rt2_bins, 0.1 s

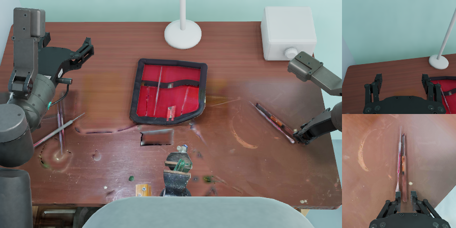R 478 -226 32, 30 29 -91, 69 -72 0, 19. L 570 233 206, 95 -12 -29, -14 -99 -3, 72. Camera -1 4 857, 53 4 -84, 3 -100 -3

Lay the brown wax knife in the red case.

0 127 128 126 128 128 128 186 128 128 128 128 128 128 0
